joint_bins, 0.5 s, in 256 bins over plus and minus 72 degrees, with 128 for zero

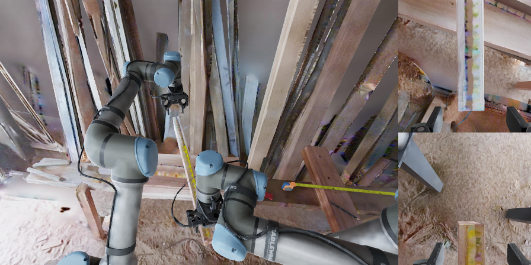R joints -15 -78 -113 -85 101 233, 173 -39 342, -24 -5 -97, -35 94 4, 72. L joints -95 -134 -37 -104 89 154, 745 175 368, -11 0 -99, -35 93 4, 73. Camera -80 -13 1085, 69 4 -72, 9 -100 3

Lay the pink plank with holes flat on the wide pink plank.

133 124 123 131 124 133 193 131 134 104 150 120 131 183
